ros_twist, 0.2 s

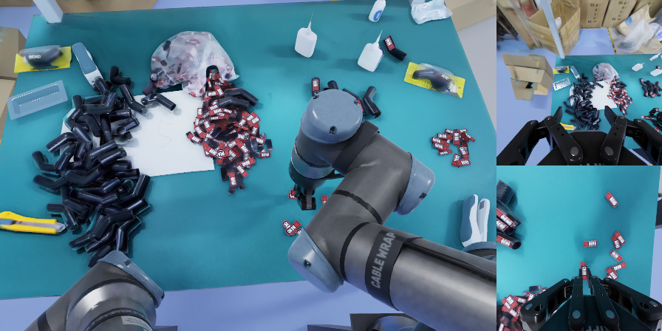R 324 -128 39, -1 0 -100, -100 -3 1, 13. L 379 362 412, 47 -2 -88, 2 -100 3, 88. Camera 78 -6 752, 39 -1 -92, -1 -100 1

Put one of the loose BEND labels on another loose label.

right_twist: {linear: {x: 0.001, y: 0.002, z: 0.000}, angular: {x: 0.00, y: 0.00, z: 0.00}}
right_gripper: {position: 0.012}
left_twist: {linear: {x: 0.000, y: 0.000, z: 0.000}, angular: {x: 0.00, y: 0.00, z: 0.00}}
left_gripper: {position: 0.088}
